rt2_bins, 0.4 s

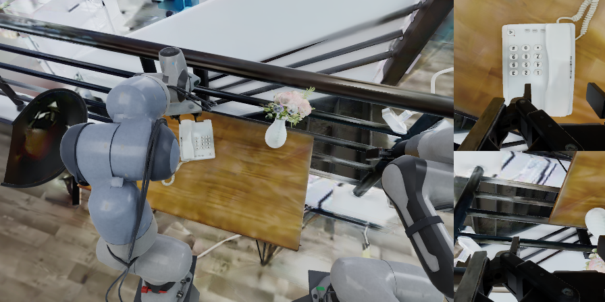R 345 -355 399, 47 2 -88, -1 100 1, 88. L 573 325 224, 2 -4 -100, -24 97 -5, 65. Camera -140 74 1064, 56 6 -82, 12 -99 0

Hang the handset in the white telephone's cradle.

0 128 128 128 128 128 128 0 128 128 128 128 128 129 65
